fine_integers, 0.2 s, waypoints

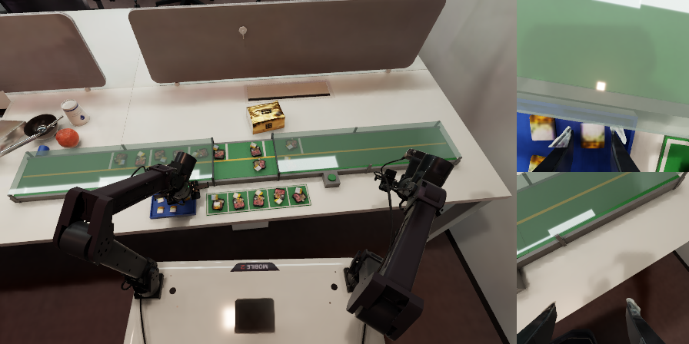R 225 -434 167, 57 -28 -77, -44 -90 0, 57. L 284 227 16, 29 6 -95, 22 -98 0, 34. Camera -166 0 866, 54 -2 -84, -3 -100 1
22514,-43398,16706,27445,-6353,9906,5686,28393,22734,1625,-30563,-3406,-4654,3379

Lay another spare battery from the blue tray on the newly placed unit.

22513,-43398,16702,27465,-6343,9899,5769,28316,22741,1441,-30552,-3399,-4592,3327
